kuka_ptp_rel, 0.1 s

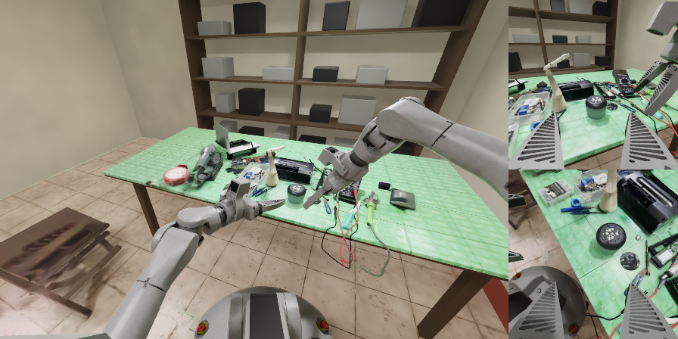R joints -28 -51 -49 -94 58 -77 13, 368 -212 115, 35 26 -90, 59 -81 0, 119. L joints 83 11 14 -107 -4 29 -27, 375 -30 138, 72 -64 -27, -66 -75 0, 119. Base. Camera -234 27 609, 86 -1 -51, -2 -100 -1

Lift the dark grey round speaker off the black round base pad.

R: GRIP(118.3)
L: PTP_REL {A1 0.51, A2 0.29, A3 -0.09, A4 -0.73, A5 -0.28, A6 0.02, A7 -0.48}
SET_base({forward 4.6, left -1.7, turn_left 0.42})
